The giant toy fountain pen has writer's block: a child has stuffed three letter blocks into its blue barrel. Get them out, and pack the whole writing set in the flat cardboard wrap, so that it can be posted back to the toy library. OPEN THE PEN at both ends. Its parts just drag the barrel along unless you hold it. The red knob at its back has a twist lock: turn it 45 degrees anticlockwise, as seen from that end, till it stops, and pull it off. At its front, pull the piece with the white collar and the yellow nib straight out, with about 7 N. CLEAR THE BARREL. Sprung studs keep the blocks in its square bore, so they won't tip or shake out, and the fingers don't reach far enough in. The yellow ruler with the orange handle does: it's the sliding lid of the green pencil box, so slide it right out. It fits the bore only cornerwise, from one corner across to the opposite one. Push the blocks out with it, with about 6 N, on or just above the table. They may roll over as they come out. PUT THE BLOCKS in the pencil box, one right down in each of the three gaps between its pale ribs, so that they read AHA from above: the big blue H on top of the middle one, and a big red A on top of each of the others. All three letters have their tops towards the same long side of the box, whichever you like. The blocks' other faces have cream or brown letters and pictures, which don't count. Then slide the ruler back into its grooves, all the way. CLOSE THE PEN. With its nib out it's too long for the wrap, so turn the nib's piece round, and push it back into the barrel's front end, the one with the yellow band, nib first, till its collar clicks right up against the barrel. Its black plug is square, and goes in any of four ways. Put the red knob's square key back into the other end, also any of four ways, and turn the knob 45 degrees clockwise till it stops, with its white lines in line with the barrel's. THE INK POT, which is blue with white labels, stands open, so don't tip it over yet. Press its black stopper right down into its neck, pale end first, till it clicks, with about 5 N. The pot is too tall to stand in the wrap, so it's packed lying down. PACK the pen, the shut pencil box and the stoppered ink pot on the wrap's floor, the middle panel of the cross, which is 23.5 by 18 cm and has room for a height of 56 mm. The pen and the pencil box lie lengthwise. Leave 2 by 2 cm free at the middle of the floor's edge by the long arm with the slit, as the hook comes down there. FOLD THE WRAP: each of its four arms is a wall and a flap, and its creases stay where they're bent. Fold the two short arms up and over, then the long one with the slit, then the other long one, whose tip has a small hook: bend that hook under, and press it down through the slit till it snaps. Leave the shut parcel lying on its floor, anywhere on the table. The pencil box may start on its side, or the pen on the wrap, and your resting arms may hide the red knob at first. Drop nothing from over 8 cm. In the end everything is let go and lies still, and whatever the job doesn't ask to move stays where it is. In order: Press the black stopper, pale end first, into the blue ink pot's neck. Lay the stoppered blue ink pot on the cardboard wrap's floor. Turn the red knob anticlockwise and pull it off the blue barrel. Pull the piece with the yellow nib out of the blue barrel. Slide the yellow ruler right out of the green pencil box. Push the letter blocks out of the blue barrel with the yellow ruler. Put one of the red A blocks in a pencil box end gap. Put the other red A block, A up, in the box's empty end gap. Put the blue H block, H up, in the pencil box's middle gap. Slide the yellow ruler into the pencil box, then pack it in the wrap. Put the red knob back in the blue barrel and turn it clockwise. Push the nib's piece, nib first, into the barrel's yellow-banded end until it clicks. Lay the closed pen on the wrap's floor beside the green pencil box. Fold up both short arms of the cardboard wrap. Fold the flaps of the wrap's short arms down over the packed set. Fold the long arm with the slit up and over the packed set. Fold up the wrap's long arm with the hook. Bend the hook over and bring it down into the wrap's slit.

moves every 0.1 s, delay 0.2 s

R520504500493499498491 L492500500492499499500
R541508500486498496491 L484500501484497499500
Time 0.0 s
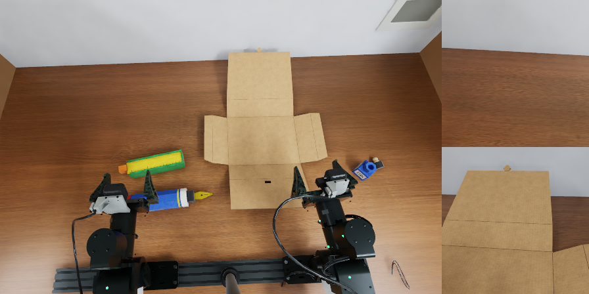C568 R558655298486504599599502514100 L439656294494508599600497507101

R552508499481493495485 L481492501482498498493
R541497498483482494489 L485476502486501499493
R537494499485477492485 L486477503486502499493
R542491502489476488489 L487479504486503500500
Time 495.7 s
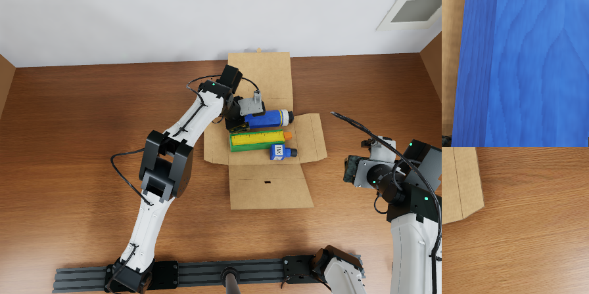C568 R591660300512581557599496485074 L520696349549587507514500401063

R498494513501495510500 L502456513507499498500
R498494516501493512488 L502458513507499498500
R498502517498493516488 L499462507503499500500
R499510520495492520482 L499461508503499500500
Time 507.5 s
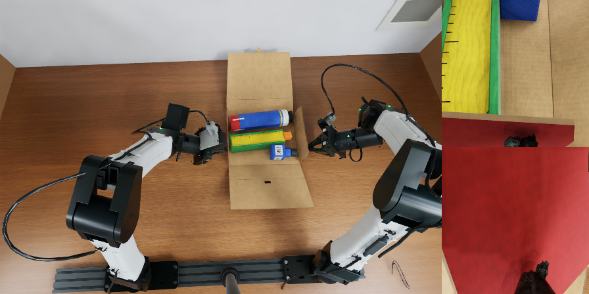C568 R565685321432572509571569486000 L502685318584554503506496400000

R496485505503501501500 L502490507503500500500
R495485504503501501500 L502490507503500500500
R496485505504501501500 L502490507504500500500
R496486505504501501500 L502491506504500500500
R496485505504501501500 L502491506503500500500
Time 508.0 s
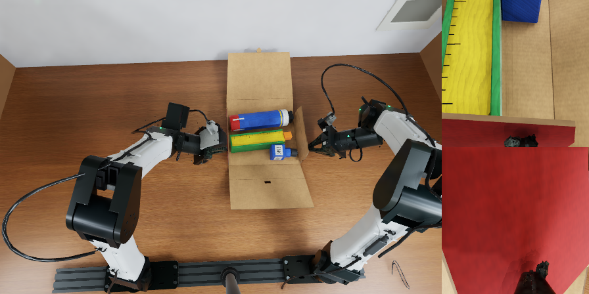C568 R565685321432572509571569486000 L502684319584554503506496400000

R496485505503501501500 L502491506503500500500
R496485505503501501500 L502491506503500500500
R496486506504501501500 L502491506503500500500
R496486505504501501500 L502491506503500500500
R496485505504501501500 L502491506503500500500
R496485505504501501500 L502491506504500500500
R496485505504501501500 L501493505503499500500
R496485505504501501500 L500495503
R496485505503501501500 L500496503
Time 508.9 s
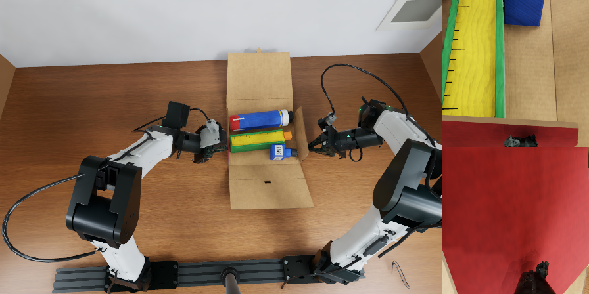C568 R565685321432572509571569486000 L503683319584554503505498400000

R496485505503501501500 L500497503
R497487505503501500500 L500498503
R498488505503501500500 L500498503
R498488505503501500500 L500498503
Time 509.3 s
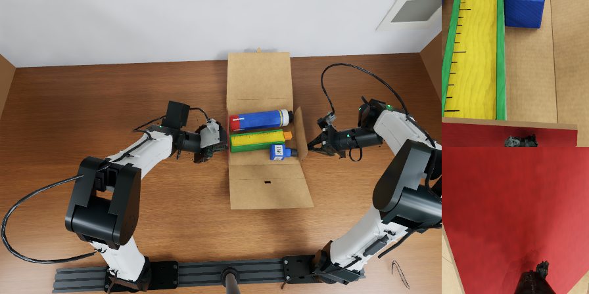C568 R565684321431572510571569487000 L503683319584554504506498400000

R498488505503501500500 L500498503
R498488504503501500500 L500498503
R498488504503501500500 L500498502
R499490504 L499498502
R500494503 L499499501
R500495503
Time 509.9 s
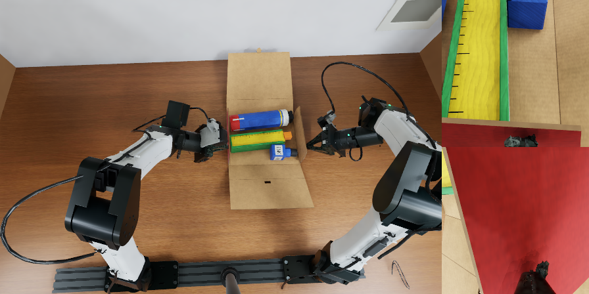C568 R564683321431572511571570488000 L503682320584554505506499400000

R500495503
R511483507504500497500 L489499499497497501514
R522472511507499495500 L479499496494493502506
R519473517510490490500 L483496498493486504507
R513482521514481485500 L490497500492479507500
R510489520515475481500 L494503501488474509512
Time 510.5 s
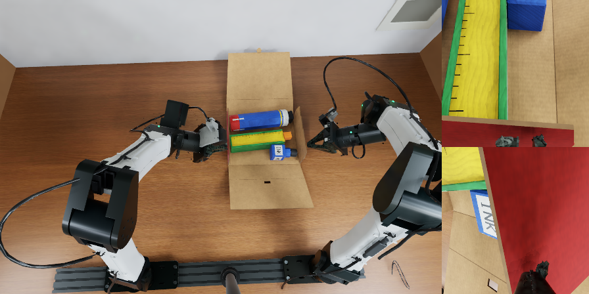C568 R565677323431572511571570490000 L501679320584554508510499401006

R508495518514473479500 L495508501483470510509
R509499519513472478500 L495506506483468509513
R510501519512473477500 L494502511484466509509
R509502521512473476500 L492502512485465509512
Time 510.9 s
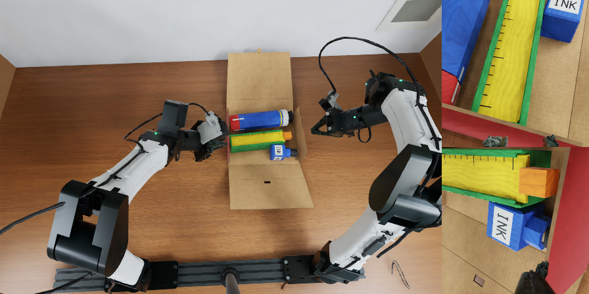C568 R565669330441580509580557520000 L502674323576561524534495406023

R508502522512473476500 L492504512486465510509
R504504526512473476500 L491511514485465511509
R501506530512473476500 L492514517486465512505
R498509534512474476500 L491513518488464512500
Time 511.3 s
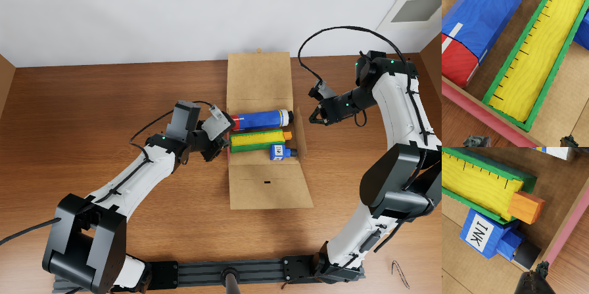C568 R563665337455589509580536549000 L503674324561571535560487421037

R497510536513475476500 L491514518489464512500
R497511535512475476500 L491519518488464512500
R497510536512475476500 L491520518488464513500
R497512537513475475500 L491520518489464513500
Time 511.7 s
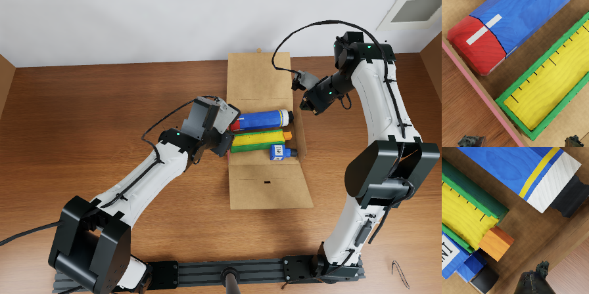C568 R556664347469594512568513573000 L504672328541580543582487444039

R497514535513476475500 L491519518491464513500
R493524537512477475500 L491520517492464512500
R489532538512478476500 L490521515492464512500
R492545529508480477500 L490524514494470511500
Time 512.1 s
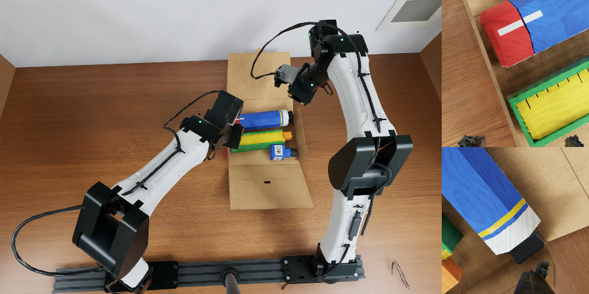C568 R550666357482596522546489588000 L505673331519589542596492473039

R497553518504483478500 L492526514496476509500
R506552507499489482500 L489536508497484508500
R511550503496495486500 L487546502497490508500
R513546502496499490500 L487547499497494508500
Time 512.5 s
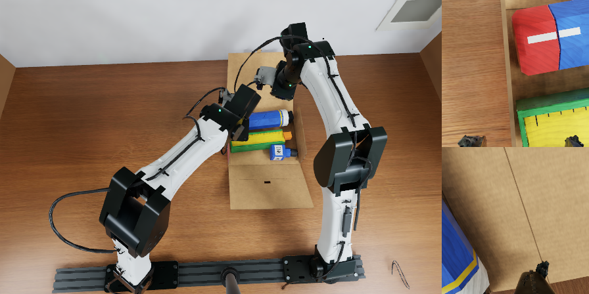C568 R542675366491595530525473593000 L505677334504591540600497497039

R513543502497501492500 L485551494494496509500
R512543499496501492500 L488534497496497507500
R512544498495501493500 L491515502499497505500
R512544497495501493500 L491511502500498505500
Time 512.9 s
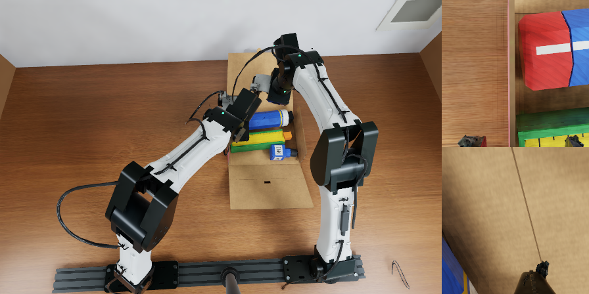C568 R542683367493595531523472593000 L506682335503591542600497500039

R512543497496501493500 L491512502500498505500
R512532498497500493500 L491512501499498505500
R512522499497500494500 L490512501499498505500
R511517499498500494500 L490512501499498505500
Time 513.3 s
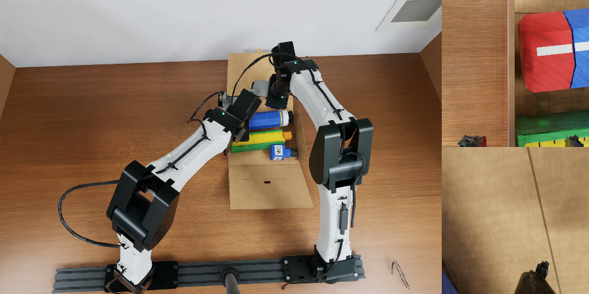C568 R542690367493595530523473593000 L506682336503591542600496500039

R511516500498500494500 L491512500499498505500
R512516500498500494500 L490512500499498505500
R512516499498501494500 L490512500499498505500
R512517499498501494500 L490512500499498505500
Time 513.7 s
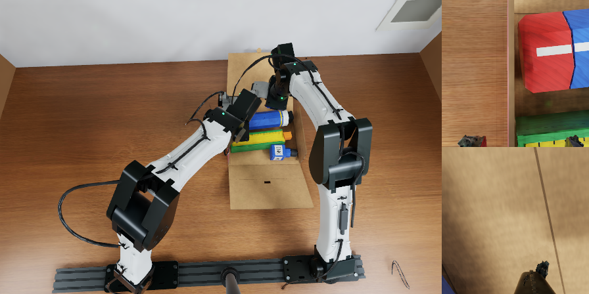C568 R542690367493595530522472593000 L506682336503591542600496501039

R512517499498501494500 L490512500499498505500
R512516499497501494500 L490512500499498505500
R512516499497501494500 L491512500499498505500
R512515499498501494500 L493512499498498504500
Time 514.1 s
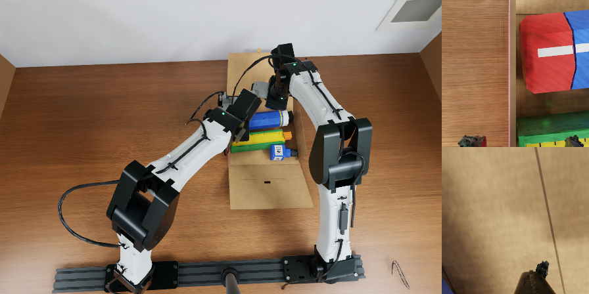C568 R542690367493595530522472593000 L505682336502590543600497501039

R512515500498501494500 L494512499498499503500
R512516499498501494500 L495512498498499503500
R512516499498501494500 L495513498497499503500
R512516499498501494500 L495513498497500502500
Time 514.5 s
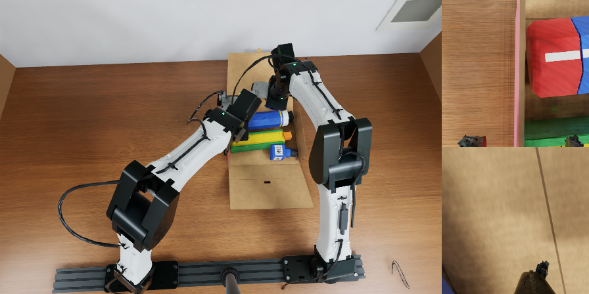C568 R542690367493595530522472593000 L505681336500590544600499502039

R512516499498501494500 L496513498497500502500
R512515499498501494500 L496513497497500502500
R511515499497501494500 L496513497497500502500
R509512499498501496500 L496513498497500502500
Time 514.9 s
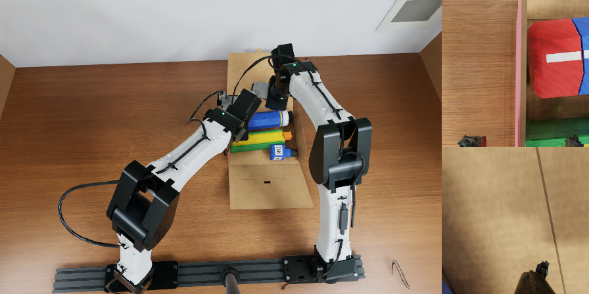C568 R543691367494595530522472593000 L504681336500590544600499502039

R507510500498501497500 L496513498497500502500
R507507500498501497500 L496513498497500502500
R506507500499501497500 L496513497497500502500
R506507500 L496513497497500502500
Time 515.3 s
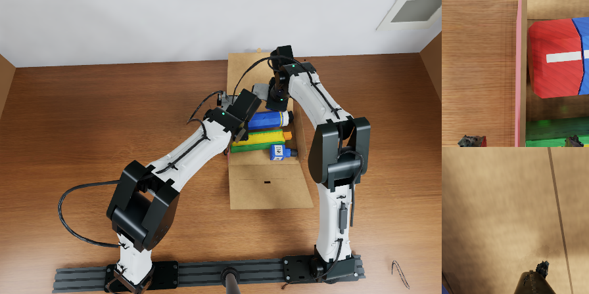C568 R543692367496596529522473594000 L504681336500590544600499502039

R506506500 L496512497497500502500
R505506500 L497512497497500502500
R505506500 L497512497497500502500
R505506500 L497512497497500502500
R505506500 L496512498497500502500
R505506500 L496512498497500502500
R505506500 L497510497
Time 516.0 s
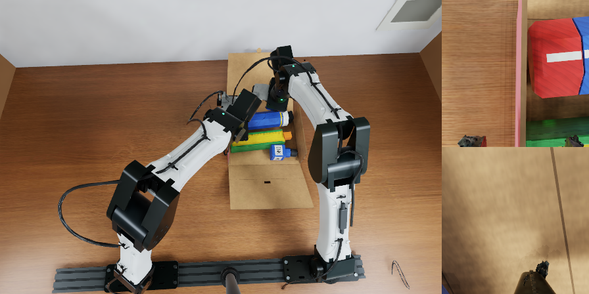C568 R544693367497596529522472594000 L504682336500590543600499502039

R505506500 L498508497
R505506500 L498507497
R505506500 L498507497
R505506500 L498507497
R504505500 L498507498
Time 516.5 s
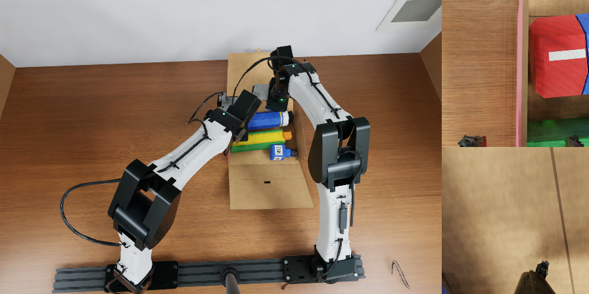C568 R544693367497596529522472594000 L504683336500590543600499502039

R503504500 L497507498
L498507498
L498506497
L498506497
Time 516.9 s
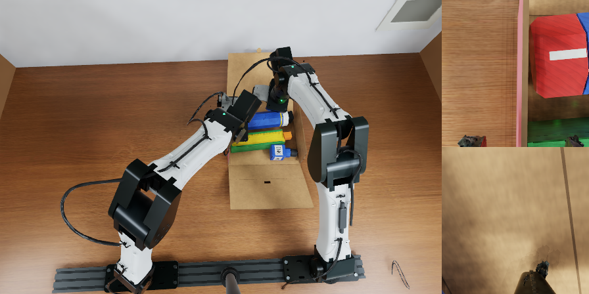C568 R544694367498596528521473594000 L504683336500590543600500502039

L498506498
L498505498
L499505498
L499505498
L499505498
L498505498
L498505498
L498504498
L499504499
L499504499
L499504499
L499503499
L499503499
L499503499
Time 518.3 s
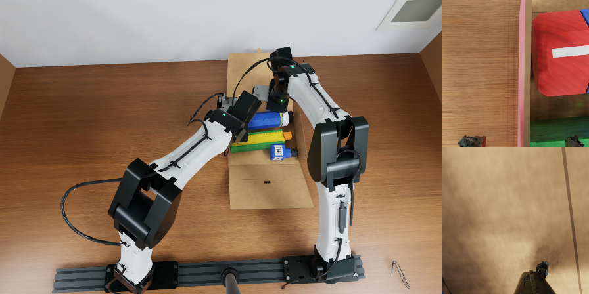C568 R545694367499596528521473594000 L504684336499591542600500502039

R500500496500500500504 L500503498499500501494
R500500493 L500503498499500501494
R501499489 L499503499499500501488
R502492490 L498502499499500501488
R501489492 L498502499499500501488
R501487493 L498502499500500501488
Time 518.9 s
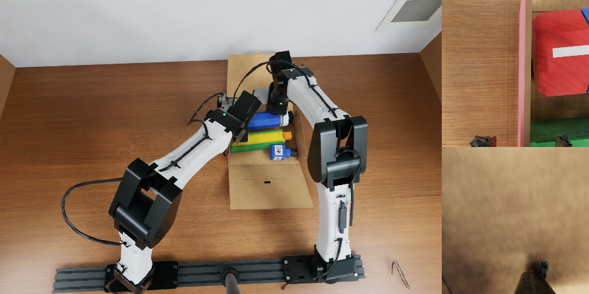C568 R545698365499596527521474594000 L504684336499591542600500502024

R501487491 L499502499500500500489
R502487489 L498502499499500501491
R502487488 L499501500500500500494
R501488490 L499500501500500500495
